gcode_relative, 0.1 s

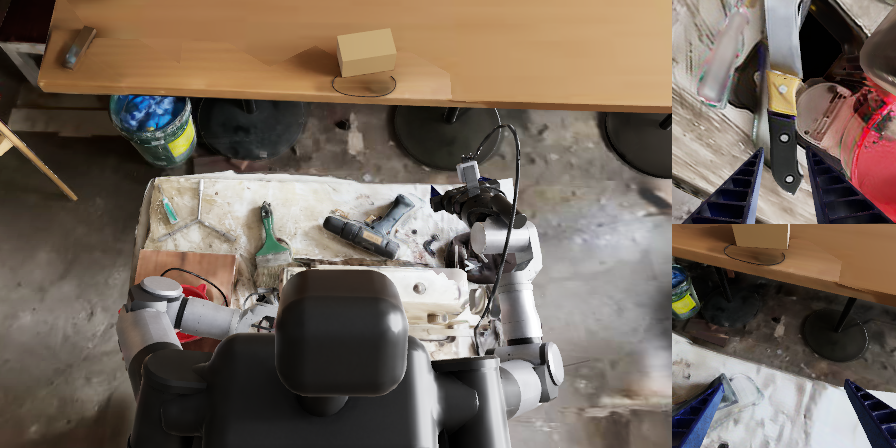R 530 -319 169, 77 22 -61, 29 -96 3, 103. L 167 71 27, 18 2 -98, 62 -78 10, 39. Camera -27 -11 1427, 33 -1 -94, 0 -100 1

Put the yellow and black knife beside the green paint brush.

T2 G91 G1 X0.4 Y0.7 Z-1.8 A0.0 B0.0 C0.0 S39.0
